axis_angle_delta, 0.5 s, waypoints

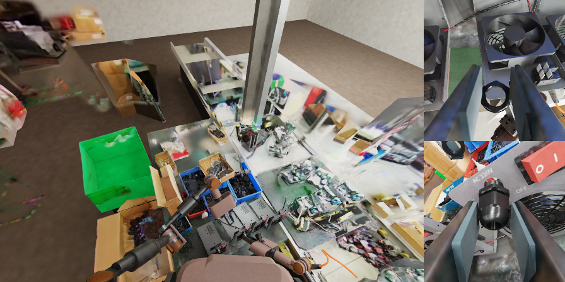R 348 -112 151, 56 72 -41, 45 -68 -58, 23. L 421 -25 180, -41 -44 -80, 55 -82 17, 20. Camera -60 61 1315, 70 3 -71, 5 -100 0

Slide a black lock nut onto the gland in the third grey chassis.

right position: 0.0 0.0 0.0; gripper: 1.3
left position: -1.3 -4.4 -3.3; rotation: -0.62 0.78 -0.05 9.2; gripper: 1.6
